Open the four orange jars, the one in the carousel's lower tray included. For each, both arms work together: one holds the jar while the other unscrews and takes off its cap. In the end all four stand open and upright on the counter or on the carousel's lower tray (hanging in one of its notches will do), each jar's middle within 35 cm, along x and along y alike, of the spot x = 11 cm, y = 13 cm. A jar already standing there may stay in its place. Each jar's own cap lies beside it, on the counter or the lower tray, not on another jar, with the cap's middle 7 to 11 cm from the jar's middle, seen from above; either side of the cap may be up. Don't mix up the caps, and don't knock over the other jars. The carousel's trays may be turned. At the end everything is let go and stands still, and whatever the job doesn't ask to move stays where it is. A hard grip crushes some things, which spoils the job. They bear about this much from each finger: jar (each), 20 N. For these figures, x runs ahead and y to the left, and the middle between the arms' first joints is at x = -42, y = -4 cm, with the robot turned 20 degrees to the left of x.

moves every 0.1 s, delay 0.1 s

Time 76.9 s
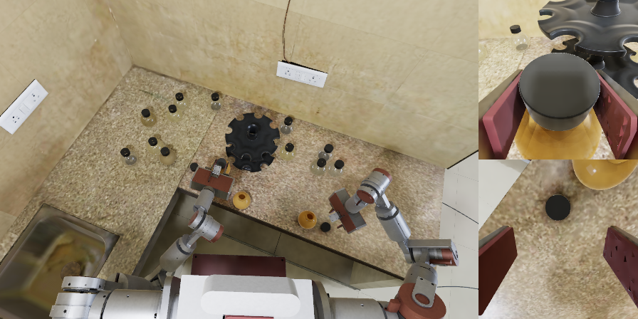C564 R604790325501600500462501592059e659759288 L487767377525542587595507470041e427788264

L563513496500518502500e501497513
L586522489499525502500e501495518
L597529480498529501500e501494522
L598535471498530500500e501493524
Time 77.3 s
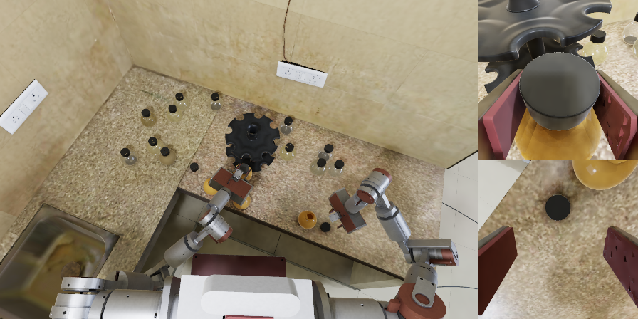C564 R604790325501600500462501592059e659759288 L520776371552544573579509439041e428786270

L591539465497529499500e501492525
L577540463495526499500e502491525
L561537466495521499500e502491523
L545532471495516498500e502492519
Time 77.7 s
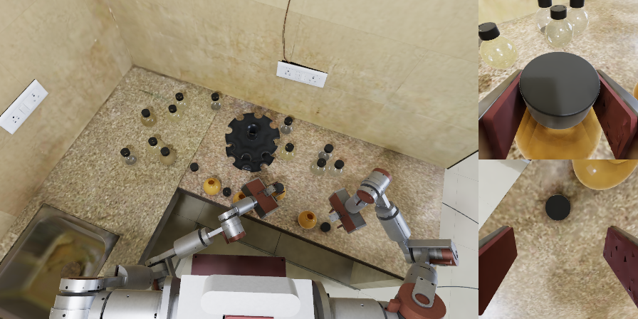C564 R604790325501600500462501592059e659759288 L554793355576546546550504413041e429783279

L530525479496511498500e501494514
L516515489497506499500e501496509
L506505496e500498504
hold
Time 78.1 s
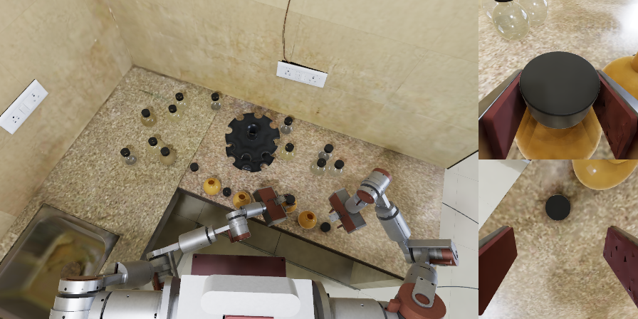C564 R604790325501600500462501592059e659759288 L562800349581547535540499408041e429781284

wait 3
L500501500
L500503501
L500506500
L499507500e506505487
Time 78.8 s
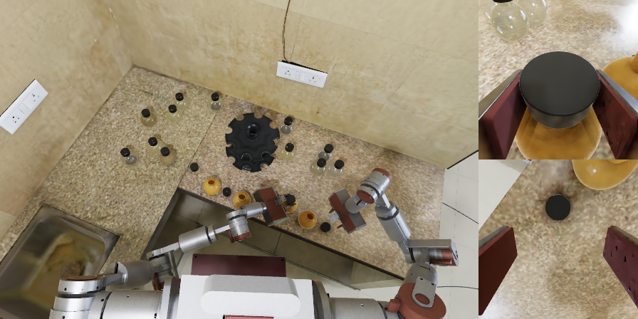C564 R604790325501600500462501592059e659759288 L562800349581547535540499408041e430781283

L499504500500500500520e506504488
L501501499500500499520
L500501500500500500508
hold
